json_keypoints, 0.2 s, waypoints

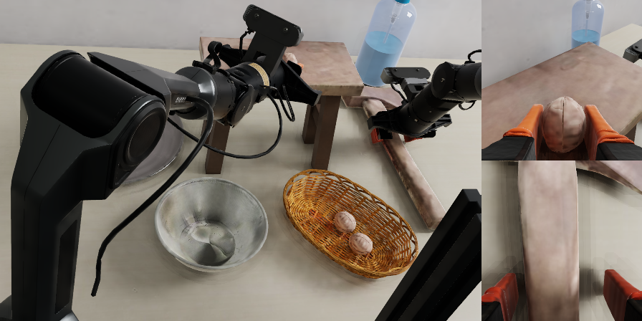R 471 -283 19, 41 4 -91, 9 -100 0, 67. L 416 -16 212, 76 -57 -32, -61 -79 -3, 31. Camera -263 201 704, 68 -18 -71, -11 -98 14
{"right": {"points": [422.5, -287.4, 128.1, 467.4, -239.4, 18.7, 475.0, -326.1, 18.4]}, "left": {"points": [325.6, 52.4, 250.5, 400.9, -36.1, 211.4, 432.0, 4.3, 213.0]}}

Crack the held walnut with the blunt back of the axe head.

{"right": {"points": [424.8, -285.1, 129.6, 470.9, -237.2, 20.8, 478.9, -322.8, 20.5]}, "left": {"points": [325.8, 52.3, 250.3, 403.0, -33.9, 211.5, 430.3, 1.7, 212.9]}}
